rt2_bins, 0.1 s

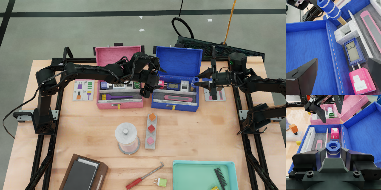R 186 -217 117, 10 93 -34, 99 -11 -2, 27. L 195 -62 122, 18 -80 -57, -76 25 -59, 60. Camera -304 13 1033, 42 1 -91, 0 -100 -1

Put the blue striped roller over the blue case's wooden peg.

0 128 128 126 129 128 128 210 128 128 128 128 128 128 63
